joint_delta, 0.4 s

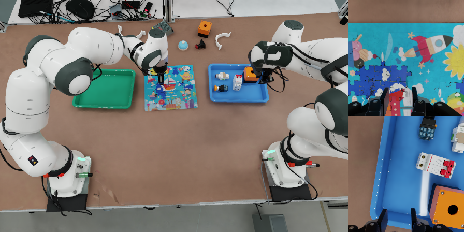R joints -36 -24 52 -157 30 137 -107, 370 -449 152, 0 0 -100, 99 14 0, 36. L joints -47 37 1 -102 -1 138 -136, 459 68 45, -1 1 -100, 100 3 -1, 35. Camera -233 9 1076, 41 0 -91, -4 -100 -1

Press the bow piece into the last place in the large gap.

R500500500500500500500501 L500502499501501507502499
